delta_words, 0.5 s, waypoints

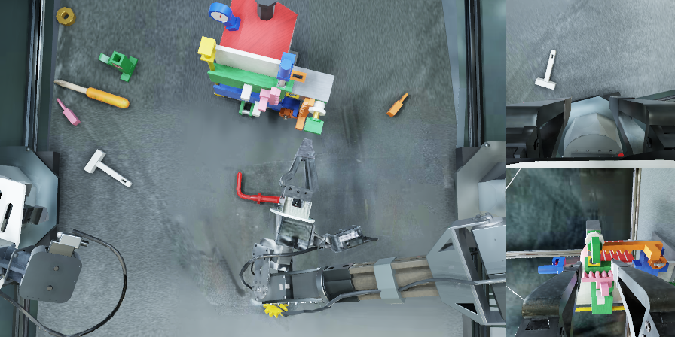R 76 559 74, 26 0 97, 1 100 0, 29. L -296 499 -49, 1 100 0, -27 0 -96, 37. Camera 719, -1 100 8, 100 1 0

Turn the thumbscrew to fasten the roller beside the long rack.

R right 8 up 1 away 26 tipleft 1 open 1 L tipaway 0 open 1
